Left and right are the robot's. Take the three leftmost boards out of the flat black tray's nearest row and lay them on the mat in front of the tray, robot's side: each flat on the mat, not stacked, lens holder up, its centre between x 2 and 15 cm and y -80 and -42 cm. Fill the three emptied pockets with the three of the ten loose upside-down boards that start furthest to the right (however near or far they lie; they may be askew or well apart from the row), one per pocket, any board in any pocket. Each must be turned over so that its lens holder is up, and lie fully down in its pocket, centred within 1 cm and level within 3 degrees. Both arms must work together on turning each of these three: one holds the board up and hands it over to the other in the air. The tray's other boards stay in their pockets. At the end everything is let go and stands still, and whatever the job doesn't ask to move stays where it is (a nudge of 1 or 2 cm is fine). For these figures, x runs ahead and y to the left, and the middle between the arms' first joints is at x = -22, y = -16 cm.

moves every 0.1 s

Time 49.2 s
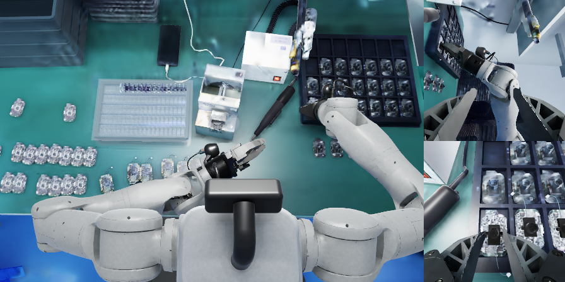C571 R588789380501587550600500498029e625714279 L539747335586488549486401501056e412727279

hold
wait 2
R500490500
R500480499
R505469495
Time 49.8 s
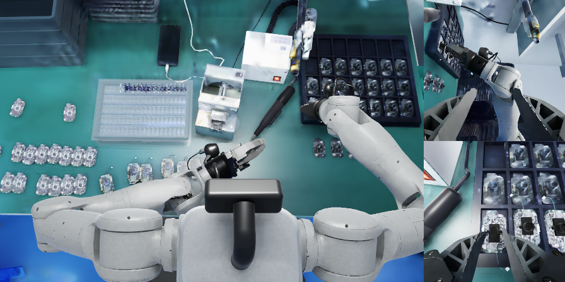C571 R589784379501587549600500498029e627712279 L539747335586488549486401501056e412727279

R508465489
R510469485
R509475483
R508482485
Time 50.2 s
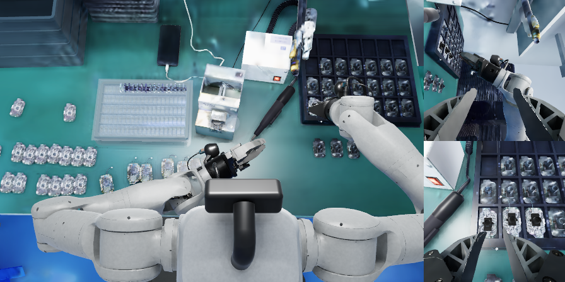C571 R592773374501587550600500498029e631703274 L539747335586488549486401501056e412727279

R507485489
R502492494
R500497498
hold
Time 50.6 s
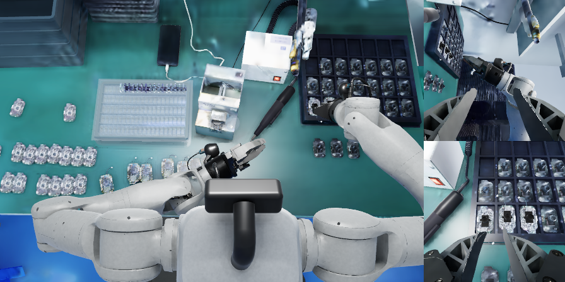C571 R593770372501587550600500498029e633699272 L539747335586488549486401501056e412727279

hold
hold
hold
hold
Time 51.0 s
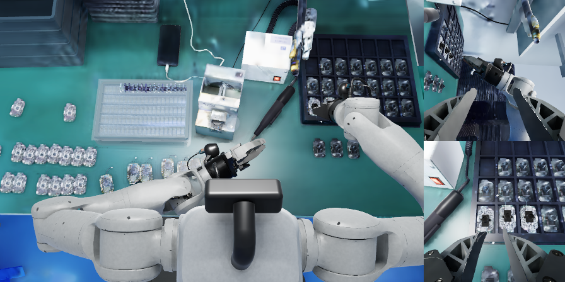C571 R593770372501587550600500498029e633699272 L539747335586488549486401501056e412727279

hold
hold
hold
hold
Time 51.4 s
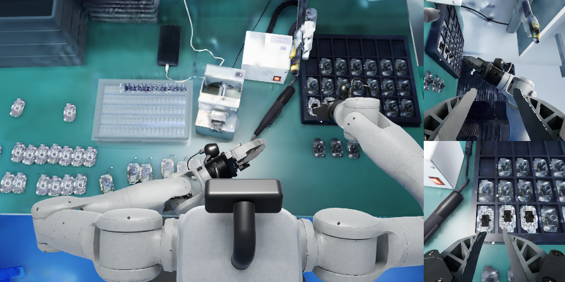C571 R593770372501587550600500498029e633699272 L539747335586488549486401501056e412727279

hold
hold
hold
hold
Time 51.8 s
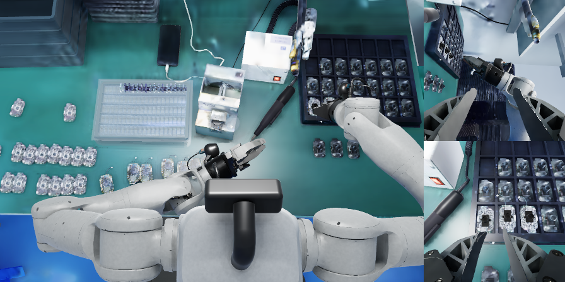C571 R593770372501587550600500498029e633699272 L539747335586488549486401501056e412727279

done
